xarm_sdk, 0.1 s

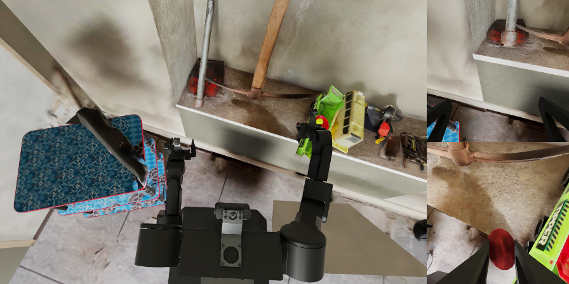R 547 -374 159, 64 18 -75, 13 -98 -12, 28. L 449 210 160, 93 -5 -36, -4 -100 4, 99. Camera 46 52 1170, 37 1 -93, 3 -100 1
right.set_servo_cartesian([546.6, -374.4, 158.5, -171.1, -40.4, 1.8])
right.set_gripper_position(240)
left.set_servo_cartesian([449.2, 210.1, 160.3, 174.4, -68.6, 3.1])
left.set_gripper_position(843)

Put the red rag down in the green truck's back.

right.set_servo_cartesian([526.6, -410.9, 167.2, -170.6, -41.4, -5.9])
right.set_gripper_position(191)
left.set_servo_cartesian([449.3, 210.1, 160.4, 174.4, -68.5, 3.1])
